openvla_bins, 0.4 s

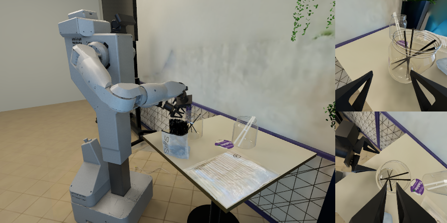R 136 -33 1365, 33 46 82, 94 -10 -32, 21. L 113 24 1513, 86 48 -17, -35 32 -88, 89. Camera 675, 0 -94 -34

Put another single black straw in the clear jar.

129 128 116 126 134 132 62 128 128 128 128 128 128 253
